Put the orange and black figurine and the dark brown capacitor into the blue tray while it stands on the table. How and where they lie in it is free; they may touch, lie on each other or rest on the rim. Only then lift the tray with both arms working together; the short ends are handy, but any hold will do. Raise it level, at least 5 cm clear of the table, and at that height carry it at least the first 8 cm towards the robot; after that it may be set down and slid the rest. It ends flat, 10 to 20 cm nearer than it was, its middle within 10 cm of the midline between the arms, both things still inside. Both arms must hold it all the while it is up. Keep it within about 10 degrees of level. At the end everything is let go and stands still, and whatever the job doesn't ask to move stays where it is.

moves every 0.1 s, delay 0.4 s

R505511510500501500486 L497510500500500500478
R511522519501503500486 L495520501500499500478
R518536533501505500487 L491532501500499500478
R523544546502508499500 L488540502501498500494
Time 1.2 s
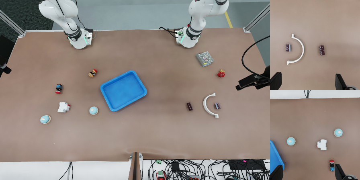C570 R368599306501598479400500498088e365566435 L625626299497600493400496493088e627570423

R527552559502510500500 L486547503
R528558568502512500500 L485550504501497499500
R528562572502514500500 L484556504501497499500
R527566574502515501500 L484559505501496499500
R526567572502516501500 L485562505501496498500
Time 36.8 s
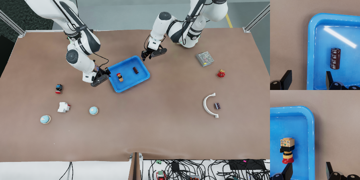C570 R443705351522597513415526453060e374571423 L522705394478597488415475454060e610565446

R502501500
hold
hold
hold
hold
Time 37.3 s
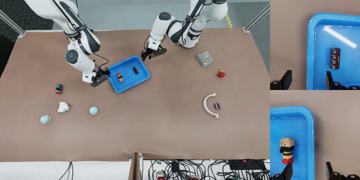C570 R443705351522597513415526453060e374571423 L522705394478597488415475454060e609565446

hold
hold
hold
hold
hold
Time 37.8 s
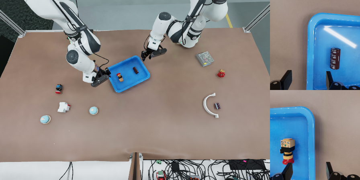C570 R443705351523597513415526453060e374572422 L522705394478597488415475454060e609565446

done
